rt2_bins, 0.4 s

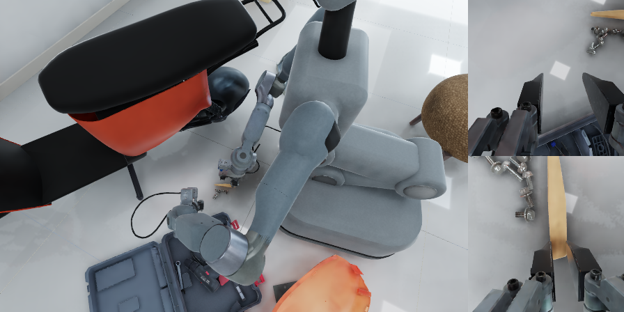R 237 106 30, 12 1 -99, 18 -98 1, 14. L 360 275 149, 13 -51 -85, -97 -25 0, 36. Camera 94 626 1244, 13 -49 -86, -96 -27 1

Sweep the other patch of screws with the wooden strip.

0 121 94 134 130 128 92 255 128 128 128 128 128 128 165
